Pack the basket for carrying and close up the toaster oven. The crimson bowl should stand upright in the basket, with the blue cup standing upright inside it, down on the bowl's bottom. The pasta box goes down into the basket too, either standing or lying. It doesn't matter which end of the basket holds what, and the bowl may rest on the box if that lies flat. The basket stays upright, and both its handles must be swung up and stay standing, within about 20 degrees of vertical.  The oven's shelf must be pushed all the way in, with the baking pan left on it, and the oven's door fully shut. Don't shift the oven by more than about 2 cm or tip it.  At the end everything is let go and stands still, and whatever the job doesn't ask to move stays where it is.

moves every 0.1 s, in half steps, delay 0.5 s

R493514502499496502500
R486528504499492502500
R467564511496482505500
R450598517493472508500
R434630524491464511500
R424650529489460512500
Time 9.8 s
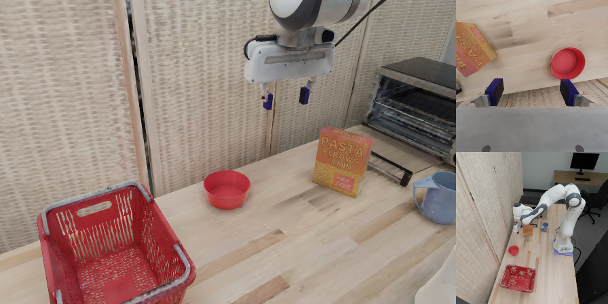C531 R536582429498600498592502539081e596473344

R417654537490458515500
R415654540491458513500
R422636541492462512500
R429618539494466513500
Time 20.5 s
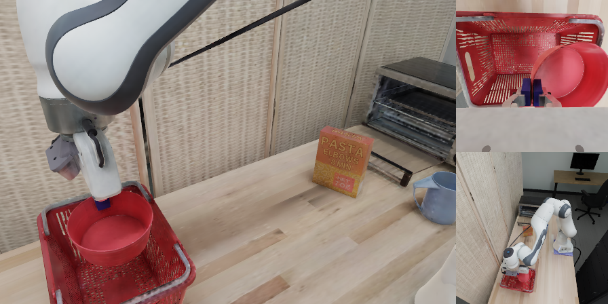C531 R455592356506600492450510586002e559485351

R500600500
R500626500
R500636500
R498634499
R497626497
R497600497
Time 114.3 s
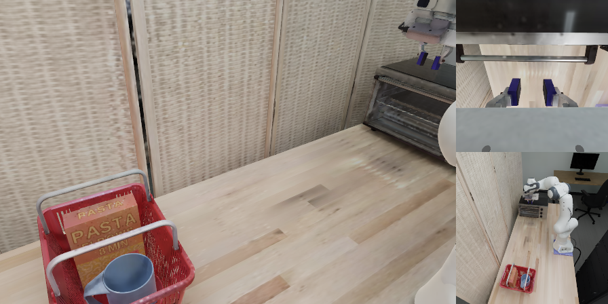C531 R638572482487599493445499584044e614484376

R499496483502504494500
R500494484502502494500
R499492486502502494500
R498492487
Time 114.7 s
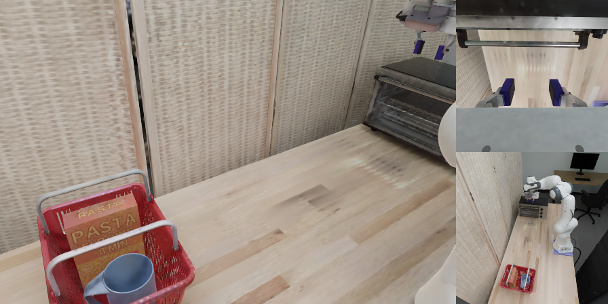C531 R635568479490599494445499584049e611480370

R497494492
R497498497
hold
R500504503
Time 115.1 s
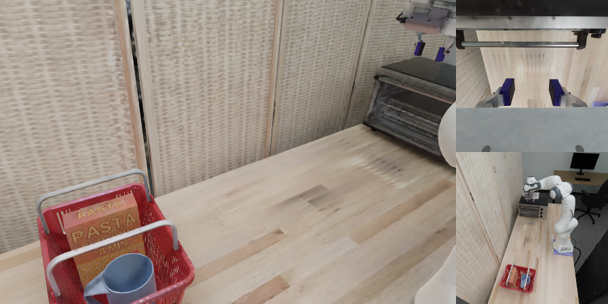C531 R636568477492600495446500584049e611479369

R502504504
R502502504
R500502506
R500502506
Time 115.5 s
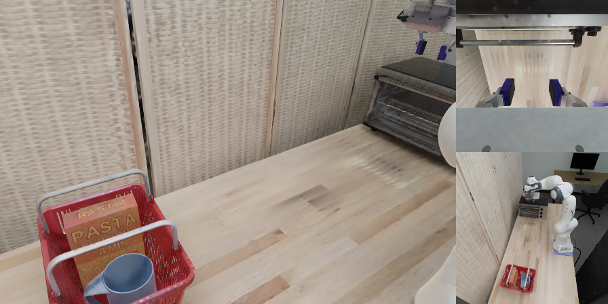C531 R635567476493600495446500584049e610479367

R500502506
R502502504
R502502504
R502502504
R502500504
R502500504
R502498504
R500498503
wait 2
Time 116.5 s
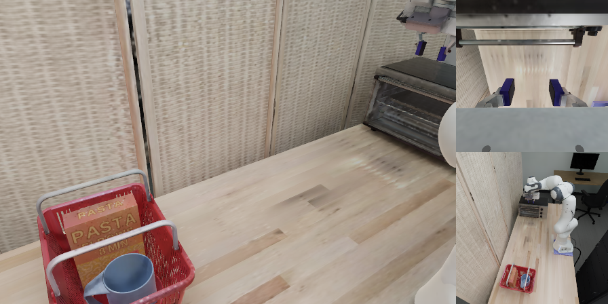C531 R635568476493600495446500584049e610479367

hold
hold
hold
hold
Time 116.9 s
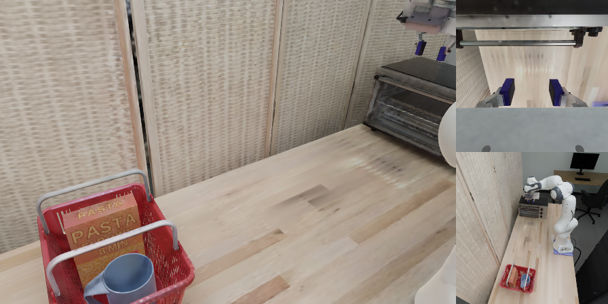C531 R635567477493600495446500584049e610479368

hold
hold
hold
hold
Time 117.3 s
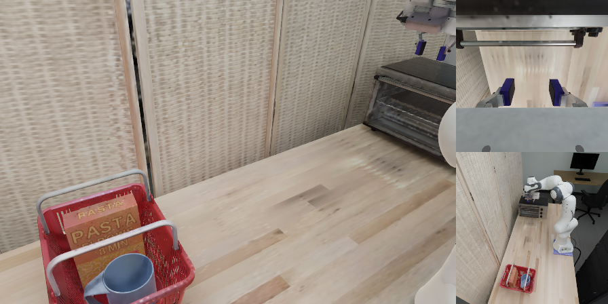C531 R635567477493600495446500584049e610479368

hold
hold
hold
hold
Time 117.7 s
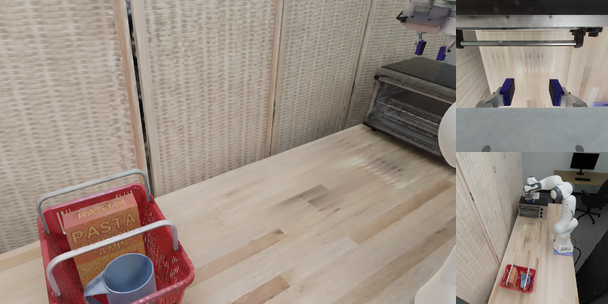C531 R635567477493600495446500584049e610479368

done
